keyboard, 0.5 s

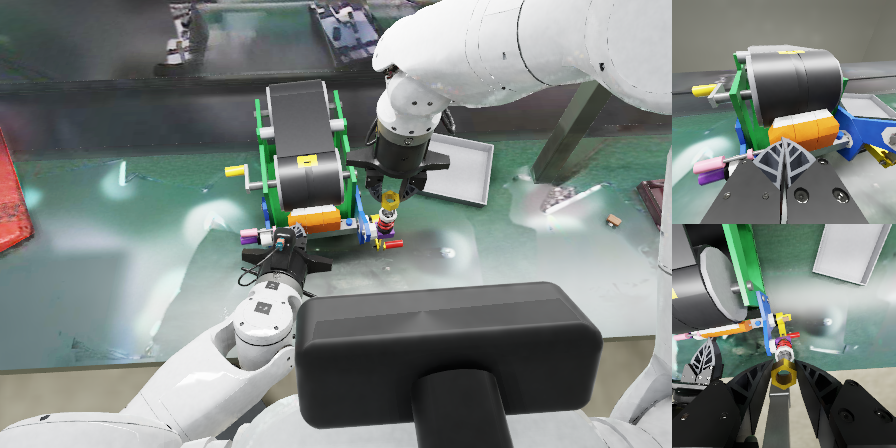R 88 628 412, -2 100 -3, 100 2 -3, 27. L -70 737 417, 11 42 90, 99 1 -12, 0. Camera 872, 0 87 50, 100 0 0

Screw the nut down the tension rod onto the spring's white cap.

R> f8 w1 q1 l1 x27
